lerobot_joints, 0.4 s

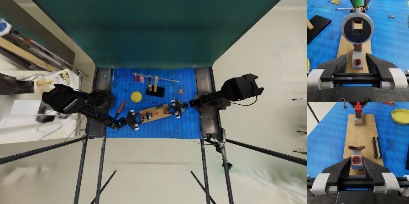R joints 13 8 67 -4 -46 2, -89 -121 55, -24 84 -49, 96 27 0, 23. L joints -45 11 46 -86 -50 39, -145 95 83, 26 -83 -50, -95 -30 0, 34. Camera -158 7 802, 20 0 -98, 1 -100 0
{"right_j1.pos": 13.4, "right_j2.pos": 8.2, "right_j3.pos": 67.1, "right_j4.pos": -4.3, "right_j5.pos": -46.0, "right_j6.pos": 1.9, "right_grip.pos": 36, "left_j1.pos": -45.2, "left_j2.pos": 11.2, "left_j3.pos": 45.5, "left_j4.pos": -85.9, "left_j5.pos": -50.1, "left_j6.pos": 39.4, "left_grip.pos": 55}

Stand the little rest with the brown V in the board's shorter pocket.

{"right_j1.pos": 12.9, "right_j2.pos": 12.3, "right_j3.pos": 67.1, "right_j4.pos": -3.8, "right_j5.pos": -50.5, "right_j6.pos": 1.4, "right_grip.pos": 17, "left_j1.pos": -45.2, "left_j2.pos": 11.2, "left_j3.pos": 45.5, "left_j4.pos": -85.9, "left_j5.pos": -50.1, "left_j6.pos": 39.4, "left_grip.pos": 57}
